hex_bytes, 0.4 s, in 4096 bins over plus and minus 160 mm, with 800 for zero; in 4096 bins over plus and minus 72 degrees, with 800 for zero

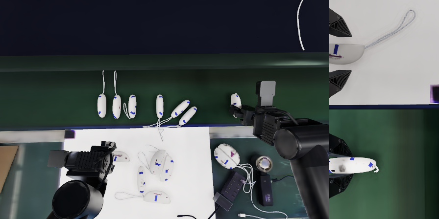R 317 727 159, -2 91 42, 100 1 2, 30. L -187 724 -38, 0 100 0, 5 0 100, 62. Camera 752, 2 98 20, 100 -2 0

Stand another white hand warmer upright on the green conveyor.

7F380A81B7FE8067F98A380680685A804800801B59
